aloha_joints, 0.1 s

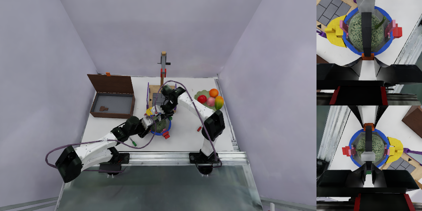R joints 38 105 94 -73 -33 -80, 245 -31 158, -27 47 -84, 86 50 0, 18. L joints -47 56 25 -6 10 9, 178 83 97, 40 -70 -59, -86 -50 0, 40. Camera -132 25 973, 50 -2 -87, -1 -100 2
[-0.817, 0.971, 0.433, -0.107, 0.180, 0.153, 0.43, 0.672, 1.839, 1.649, -1.267, -0.571, -1.397, 0.19]

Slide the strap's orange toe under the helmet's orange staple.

[-0.817, 0.971, 0.433, -0.107, 0.180, 0.153, 0.66, 0.672, 1.839, 1.649, -1.267, -0.571, -1.396, 0.00]
